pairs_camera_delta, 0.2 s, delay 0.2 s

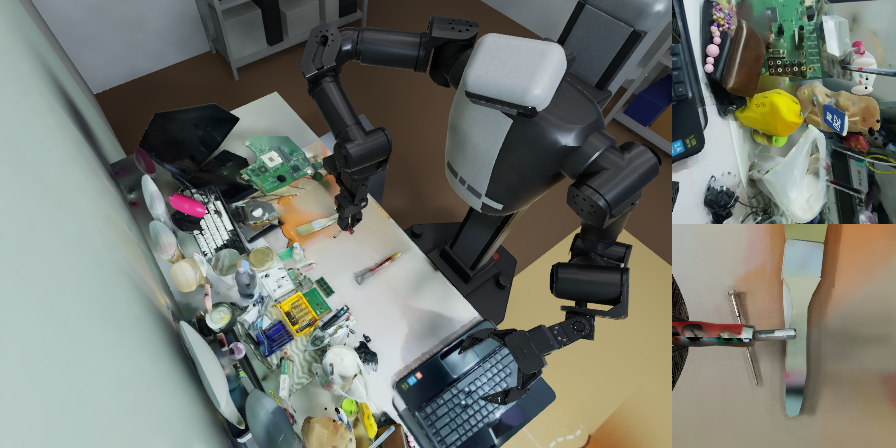R 42 9 1191, -1 53 85, 86 -43 28, 16. L 288 338 837, -77 53 36, -32 -81 50, 92. Camera 1085, 0 -53 -85

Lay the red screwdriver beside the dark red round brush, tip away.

R: position x=+17 y=+0 z=+0 rotation rx=+0.2 ry=-9.4 rz=-15.5 grip=-16
